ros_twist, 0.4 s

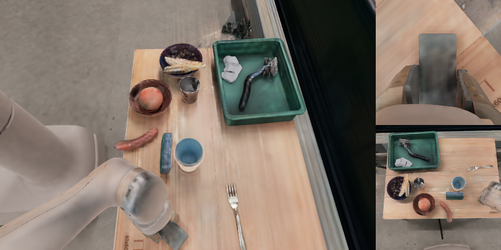R 445 -279 24, 20 -19 -96, -70 -72 0, 57. Camera 502 -329 754, 4 45 -89, 100 -7 0

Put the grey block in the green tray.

twist: {linear: {x: -0.001, y: 0.000, z: 0.081}, angular: {x: 0.00, y: 0.00, z: 0.00}}
gripper: {position: 0.017}
